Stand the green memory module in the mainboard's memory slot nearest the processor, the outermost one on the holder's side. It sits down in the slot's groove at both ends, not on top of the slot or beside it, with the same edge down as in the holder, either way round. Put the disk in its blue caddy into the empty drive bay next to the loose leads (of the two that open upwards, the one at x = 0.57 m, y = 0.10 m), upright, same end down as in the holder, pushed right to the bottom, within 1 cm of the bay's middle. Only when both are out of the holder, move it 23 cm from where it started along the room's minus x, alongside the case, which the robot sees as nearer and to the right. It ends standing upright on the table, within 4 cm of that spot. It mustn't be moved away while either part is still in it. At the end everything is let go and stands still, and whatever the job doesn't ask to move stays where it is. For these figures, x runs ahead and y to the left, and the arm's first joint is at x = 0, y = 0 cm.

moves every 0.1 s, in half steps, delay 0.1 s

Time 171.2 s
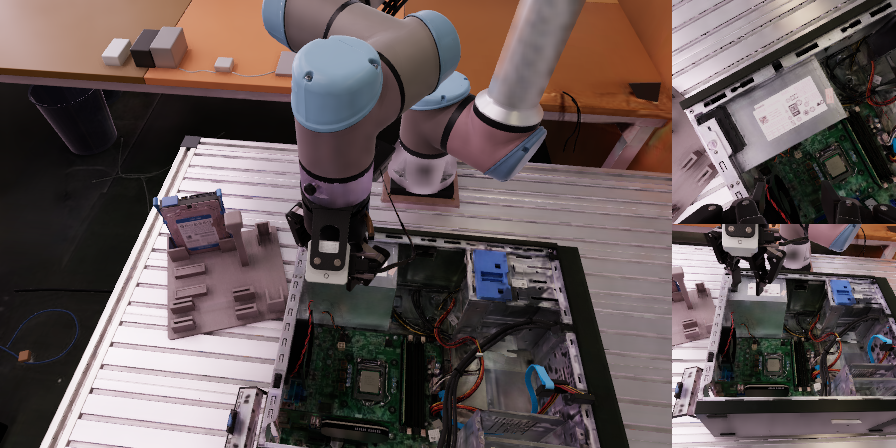C552 R493637336500600500578500438051

R386500588500534500500
R386500588500534500500
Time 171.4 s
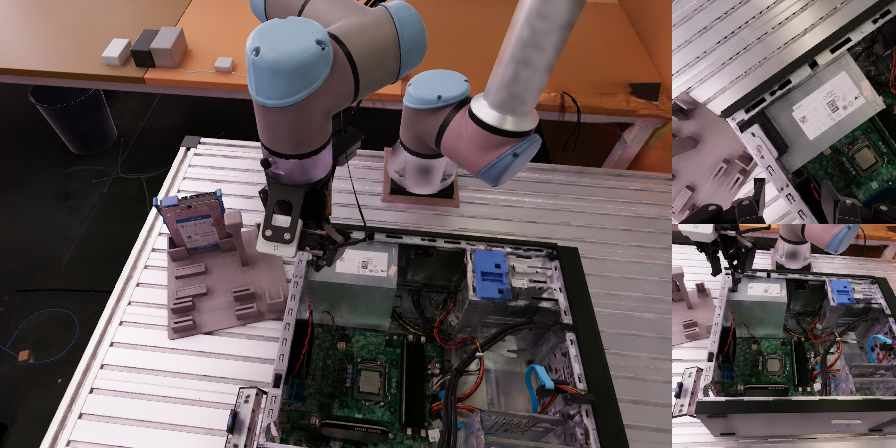C552 R483637344500600500571500429051

R384500588500534500500
R384500588500534500500
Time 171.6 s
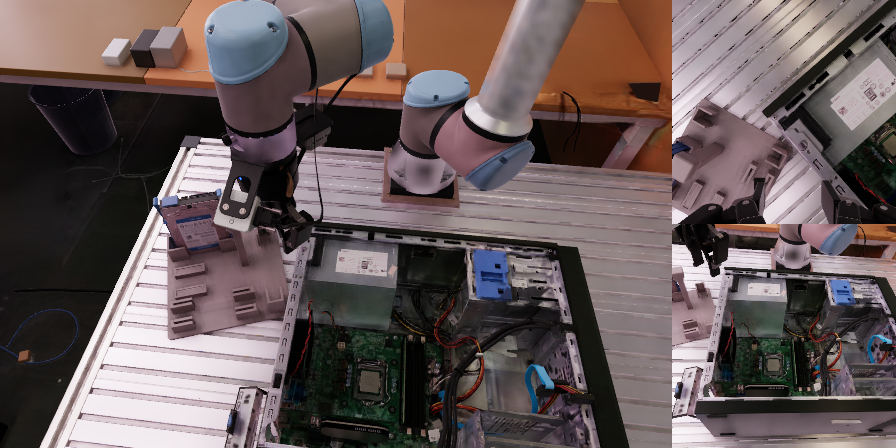C552 R473637352500600500563500422051

R381500586500534500500
R383500586500534500500
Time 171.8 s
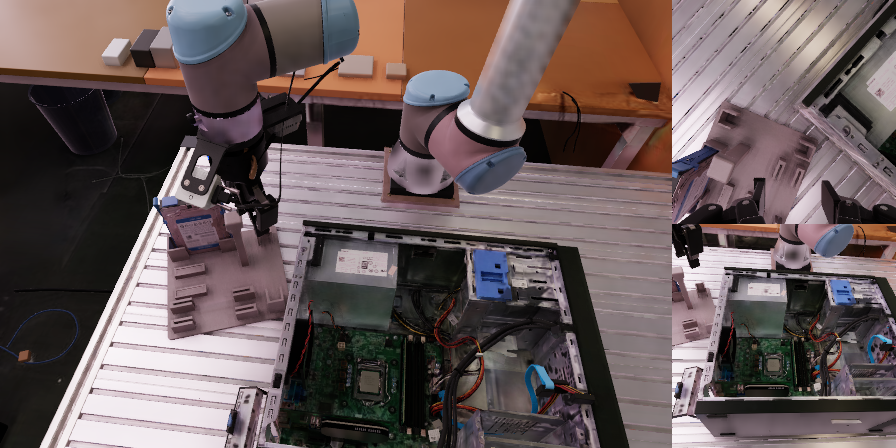C552 R462637360500600500554500416051

R383498586500536500500
R385498586500534500500
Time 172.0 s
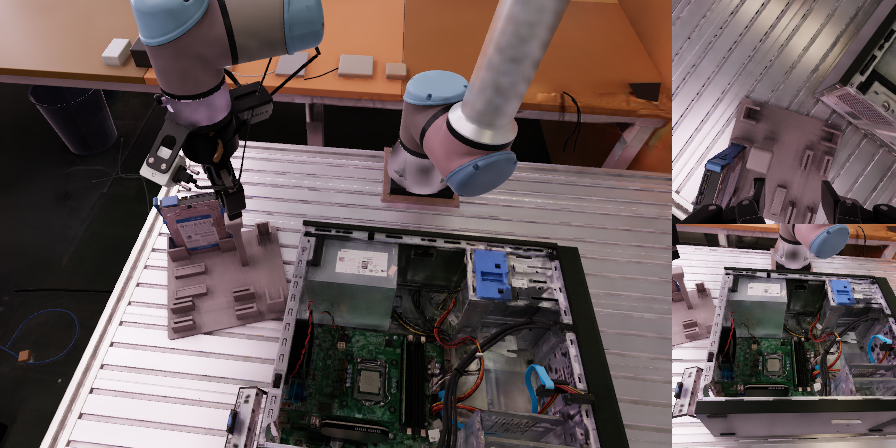C552 R452637368500600500545500411051

R385500584500534500500
R414520563500530500500
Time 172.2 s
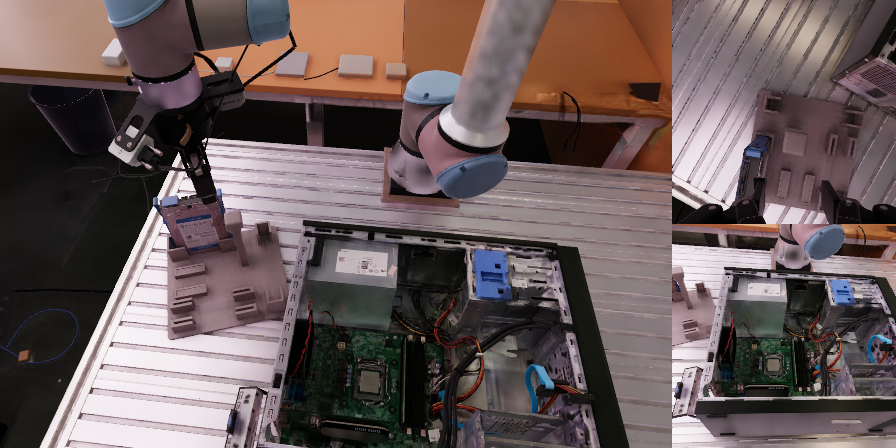C552 R444637373500600500537500407051

R440538543500528500500
R474532518500516500500
